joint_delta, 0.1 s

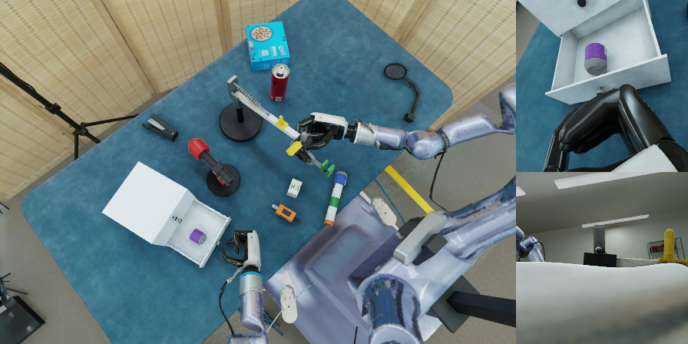R joints 23 -96 34 -96 -84 32 48, 390 -22 214, -1 89 45, 99 8 -14, 18, tips -22 95 111, -42 109 136, -31 76 72, -48 78 65, -63 79 55. L joints -5 -79 -28 -95 128 17 90, 339 308 35, 57 56 -60, 29 -82 -50, 21, tips 9 96 111, 30 113 138, 29 79 84, 44 75 72, 59 76 62. Camera 242 261 920, 22 -19 -96, -65 -76 0

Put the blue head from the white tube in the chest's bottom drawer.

R500501497504494497508482 L506501494495501496506507t500500499i500499500m500500500
